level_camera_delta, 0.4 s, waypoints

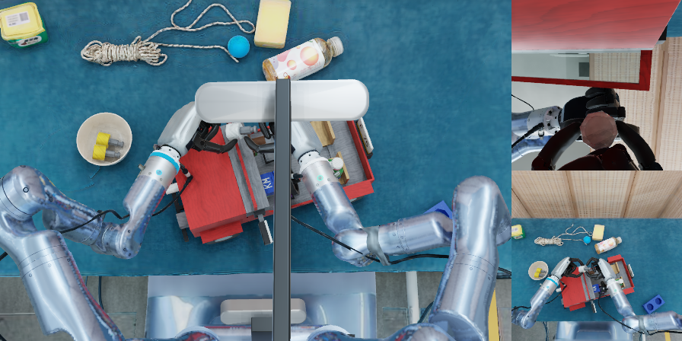R -15 1132 365, -100 0 5, 5 -1 100, 28, tips -31 99 111, -51 120 134, -53 87 95, -55 85 65, -70 83 53. L -40 1141 363, 99 15 -3, 3 1 100, 31, tips 21 99 116, 45 121 138, 38 76 82, 48 75 63, 62 70 51. Camera 1346, 0 97 25, 100 0 0

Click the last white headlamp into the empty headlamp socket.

R508507499499500501507t500500500i500500500 L496496500500500500469r500500500l500500500
